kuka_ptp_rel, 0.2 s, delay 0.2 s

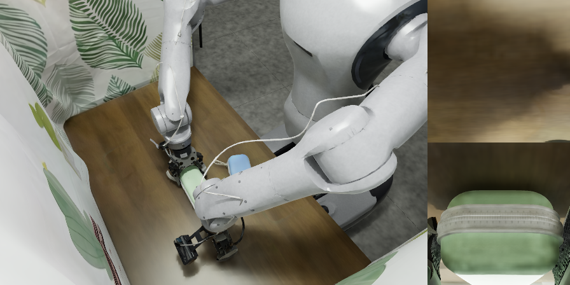R joints -4 -72 -30 -69 158 26 -31, 430 -26 17, 1 35 -94, -100 2 -1, 83. L joints -7 -78 56 -64 -62 21 -34, 453 181 10, 0 0 -100, -2 -100 0, 121. Camera 587 410 873, -28 -50 -82, -87 50 -1

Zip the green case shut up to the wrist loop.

R: GRIP(60.1)
L: PTP_REL {A1 -0.48, A2 2.12, A3 -0.99, A4 -4.71, A5 0.54, A6 1.96, A7 2.64}
